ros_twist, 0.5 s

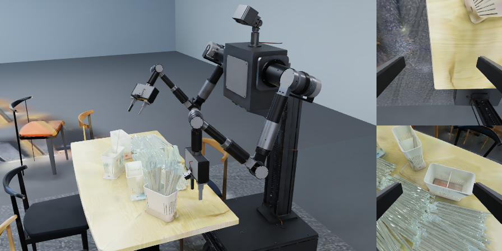R 520 -395 255, 60 32 -73, 47 -88 -1, 82. L 465 420 158, 0 1 -100, -2 -100 -1, 82. Camera 967 1666 927, -33 -88 -34, -94 35 0

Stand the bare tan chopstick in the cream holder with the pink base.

right_twist: {linear: {x: 0.143, y: 0.159, z: -0.066}, angular: {x: 0.63, y: -0.10, z: -0.54}}
right_gripper: {position: 0.082}
left_twist: {linear: {x: 0.000, y: 0.000, z: 0.000}, angular: {x: 0.00, y: 0.00, z: 0.00}}
left_gripper: {position: 0.082}
